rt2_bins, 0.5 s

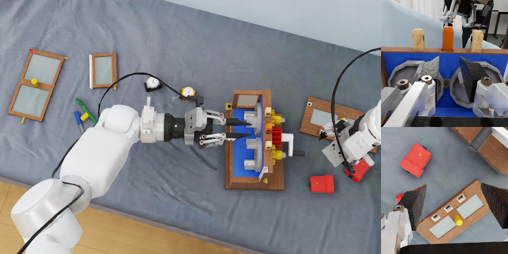R 530 -152 152, 0 22 -98, 58 79 18, 63. L 513 46 188, 25 -97 0, -97 -25 -1, 23. Camera 85 59 1417, 31 9 -95, 27 -96 0

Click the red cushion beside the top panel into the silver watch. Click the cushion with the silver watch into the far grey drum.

0 127 96 98 100 113 137 88 128 139 124 152 121 118 194
